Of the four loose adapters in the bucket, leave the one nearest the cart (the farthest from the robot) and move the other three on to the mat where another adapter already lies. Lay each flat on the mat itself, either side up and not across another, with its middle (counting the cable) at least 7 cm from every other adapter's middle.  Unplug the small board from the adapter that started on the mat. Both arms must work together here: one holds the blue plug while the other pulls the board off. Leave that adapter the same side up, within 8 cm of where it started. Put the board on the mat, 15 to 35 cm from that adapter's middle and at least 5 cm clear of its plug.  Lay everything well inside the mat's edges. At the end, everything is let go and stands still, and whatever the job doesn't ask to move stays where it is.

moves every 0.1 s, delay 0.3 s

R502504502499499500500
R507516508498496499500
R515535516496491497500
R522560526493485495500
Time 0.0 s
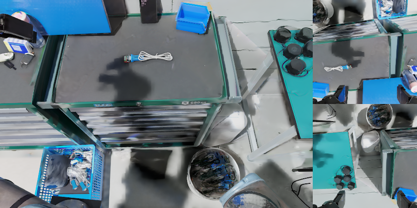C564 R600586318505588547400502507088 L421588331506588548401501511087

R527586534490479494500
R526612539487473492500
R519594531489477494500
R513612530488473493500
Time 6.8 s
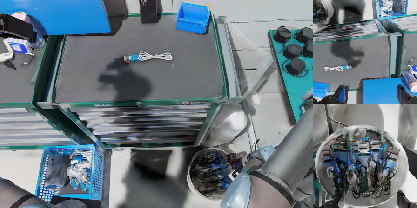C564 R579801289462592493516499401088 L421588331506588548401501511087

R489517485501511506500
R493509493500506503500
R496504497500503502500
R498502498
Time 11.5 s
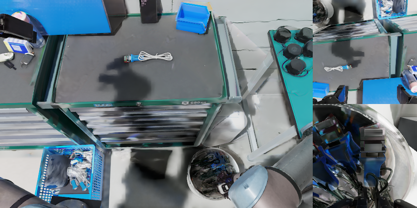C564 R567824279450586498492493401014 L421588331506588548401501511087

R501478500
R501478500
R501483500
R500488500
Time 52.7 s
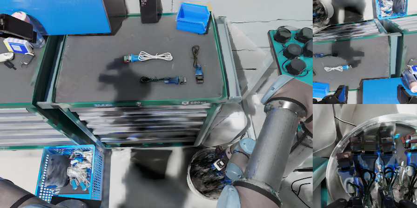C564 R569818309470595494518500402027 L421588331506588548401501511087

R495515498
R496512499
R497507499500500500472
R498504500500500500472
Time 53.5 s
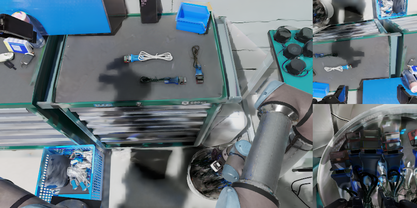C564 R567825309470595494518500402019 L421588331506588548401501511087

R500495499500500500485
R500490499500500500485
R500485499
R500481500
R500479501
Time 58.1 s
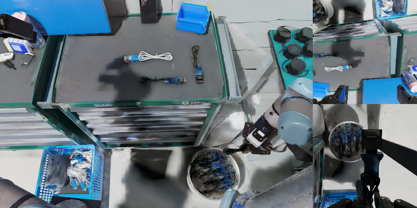C564 R570698294471590469521474406015 L421588331506588548401501511087

R486482470497499500490
R491489480
R495494488
R497497494
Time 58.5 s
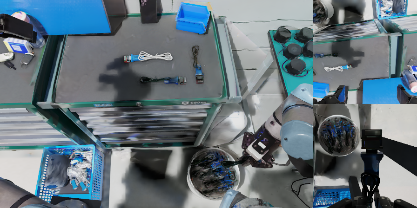C564 R565690283471589465521471407015 L421588331506588548401501511087

R498499497
R499499498
hold
hold
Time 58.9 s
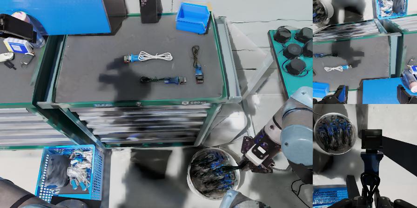C564 R564688280471589464522470407015 L421588331506588548401501511087

hold
hold
hold
R501500503
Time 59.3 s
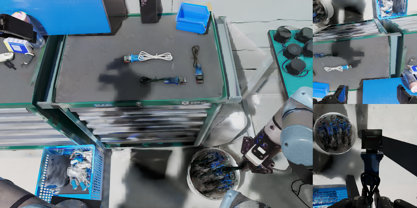C564 R563688280471589464522469407015 L421588331506588548401501511087

R503498511501501499490
R505494524
R509489541502501497490
R510485559503502496490
R510481576504502495490
R507478593505503495490
R502476608506503494490
R495475622507503494490
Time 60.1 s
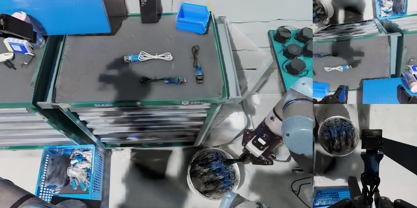C564 R565686290473590466520471407015 L421588331506588548401501511087

R485475634508504495490
R485481606506503496490
R475482612506503497490
R463484617507503497490
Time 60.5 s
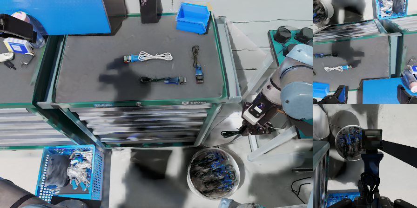C564 R566681312477593470517474405015 L421588331506588548401501511087

R448484630508504497490
R454488605507503498490
R441489609507504499490
R427491610507504500490
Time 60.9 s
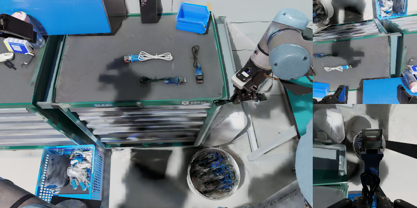C564 R559675344479595477513479403015 L421588331506588548401501511087

R439494587506503500490
R423495592506503501490
R409498592507503501490
R425499573505503501490
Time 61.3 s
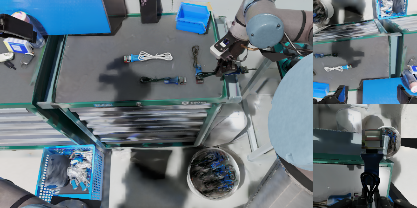C564 R547673367480596482511484402015 L421588331506588548401501511087

R410500574506503502490
R399502571506503503490
R384504570506503504490
R405504553505502503490
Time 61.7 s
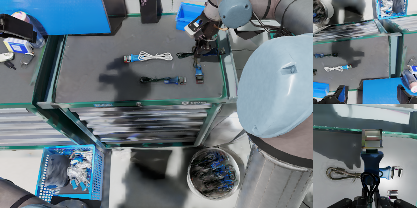C564 R528672388479597488508489401015 L421588331506588548401501511087

R399505547504502504490
R397507539504502504490
R392508534504502505490
R391509528504502505490
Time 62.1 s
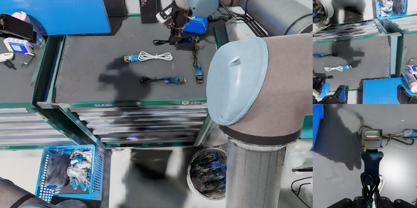C564 R501673405476597493506495400015 L421588331506588548401501511087

R398509520503502505490
R410508514502502504490
R427507508502502504490
R446506505501501503490
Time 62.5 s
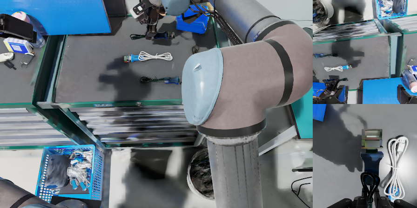C564 R475674412472596497505498400015 L421588331506588548401501511087

R466504502
R480503502
R490502501
R495501501
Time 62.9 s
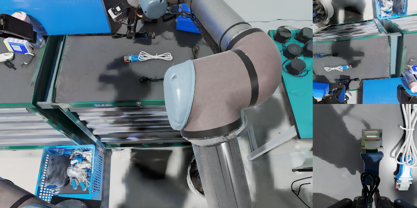C564 R460676414470595498504499400015 L421588331506588548401501511087

R497501501
hold
hold
hold
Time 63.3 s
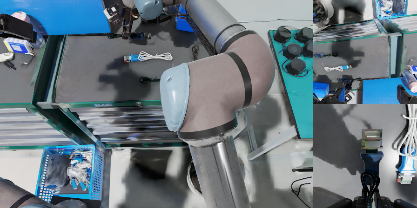C564 R457676414469595499504500400015 L421588331506588548401501511087

hold
hold
hold
R501505500
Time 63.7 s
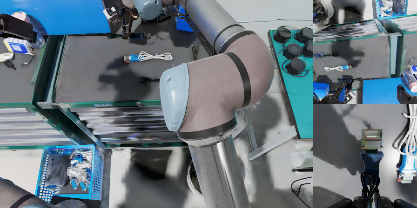C564 R456676414469595499504500400015 L421588331506588548401501511087

R501510500
R501515500
R501519499
R501521499
R501522499
R501521499
R501519500
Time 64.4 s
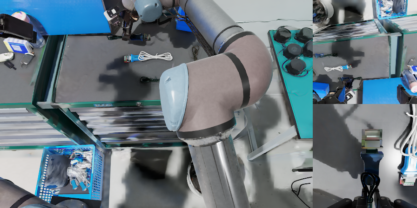C564 R456680414469595499504500400015 L421588331506588548401501511087

R501516500
R501512500
R501508500500500500522
R501505500500500500522
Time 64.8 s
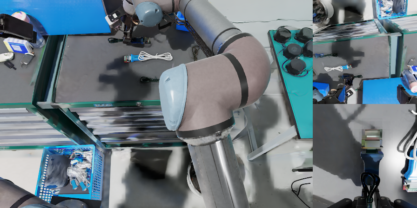C564 R456684414469595499504500400015 L421588331506588548401501511087

R501503499500500500522
R501502499500500500522
R501496499500500500519
R501490500500500500505
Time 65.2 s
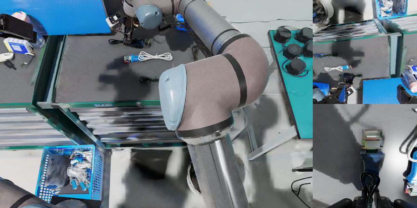C564 R456686414469595499504500400016 L421588331506588548401501511087

R501483500
R500477501
R500473502
R500471502
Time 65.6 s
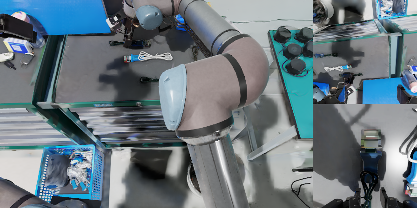C564 R456686414469595498504499400036 L421588331506588548401501511087

R500477501
R500483501
R500488501
R500492501
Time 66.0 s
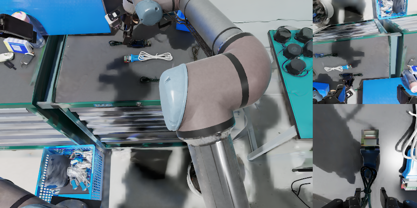C564 R456681414469595498504499400036 L421588331506588548401501511087

R500494501
R500495501
R500496501
R500498501
